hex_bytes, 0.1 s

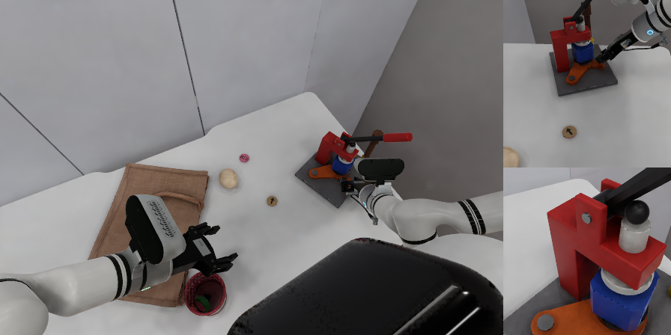R 282 721 380, -1 73 68, 100 -1 2, 27. L -59 544 151, 58 71 40, 56 0 -83, 58. Camera 776, 0 86 51, 100 0 0

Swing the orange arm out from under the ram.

80280180A80080080089E800800800800800800000
